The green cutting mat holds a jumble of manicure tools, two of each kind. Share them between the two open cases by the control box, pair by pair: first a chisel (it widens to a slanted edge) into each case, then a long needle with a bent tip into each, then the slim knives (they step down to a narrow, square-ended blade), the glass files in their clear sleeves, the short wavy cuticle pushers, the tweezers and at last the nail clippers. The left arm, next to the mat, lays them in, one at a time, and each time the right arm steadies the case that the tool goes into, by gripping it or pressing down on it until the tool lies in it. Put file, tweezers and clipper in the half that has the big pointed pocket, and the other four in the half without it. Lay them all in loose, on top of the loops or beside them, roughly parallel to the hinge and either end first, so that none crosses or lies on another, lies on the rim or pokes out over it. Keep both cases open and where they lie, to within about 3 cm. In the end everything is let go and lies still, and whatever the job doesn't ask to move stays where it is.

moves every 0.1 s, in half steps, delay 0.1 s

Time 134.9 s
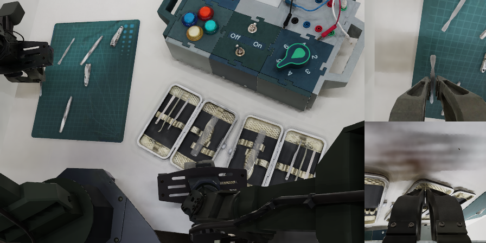C571 R476678279477586545597523506000 L393668328500600501600500506005

R512514497
R512514497
R512514497
R512514497
R512514497
R512514497
R512514497
R512514497
R512514497 L516500497500504500500
R512514497 L534500492500510502500
R512514497 L559502485498514502500
R512514497 L577504480498516502500
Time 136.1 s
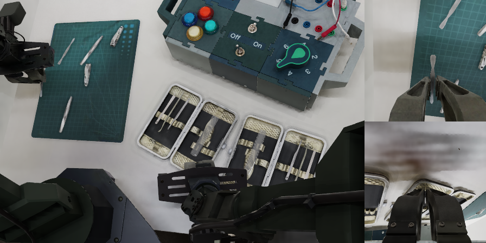C571 R476678279477586545597523506000 L395668327499600501600501504005

R512514497 L583504475498518502500
R512514497 L583504473498518502500
R512514497 L583504473496516500500
R512514497 L583504473496516500500
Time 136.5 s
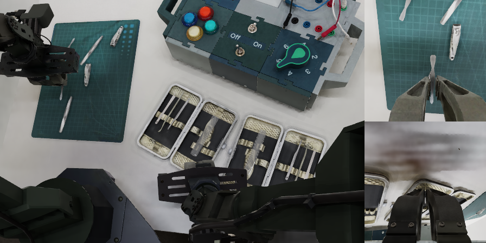C571 R476678279477586545597523507000 L408668324497600501600503495005

R512514497 L582504471496516502500
R512514497 L580504469496516502500
R512514497 L580504469496516502500
R512514497 L580504469496516500500
